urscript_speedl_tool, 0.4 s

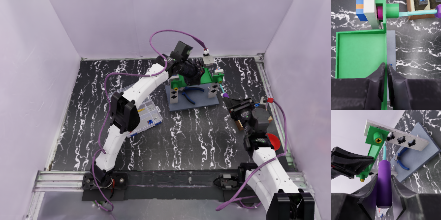R 256 748 490, -17 15 97, 42 91 -7, 22. L 140 747 598, 78 61 15, 16 3 -99, 3. Camera 939, -2 86 51, 100 2 0

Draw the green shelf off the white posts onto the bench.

speedl(in_tool([-0.003, 0.009, 0.002, -0.03, -0.02, 0.01]), a=5) # right
rq_move(255) # right
speedl(in_tool([0.000, 0.000, 0.000, 0.00, 0.00, 0.00]), a=5) # left
rq_move(255) # left
